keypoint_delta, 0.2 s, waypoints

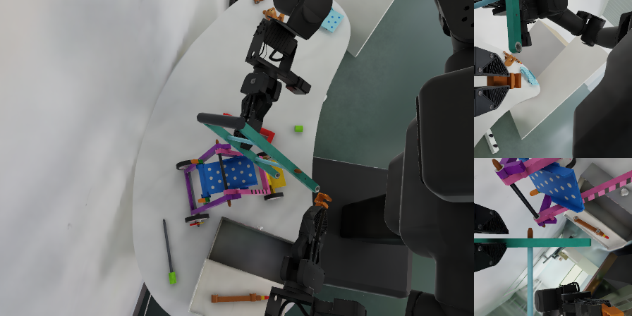R 16 658 192, -31 22 -92, 54 -76 -36, 12. L 173 677 45, 34 22 91, 62 68 -40, 14. Camera 963, 0 97 24, 100 0 0

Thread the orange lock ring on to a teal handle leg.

R500500500506491496493509505 L502494503488487508504506497
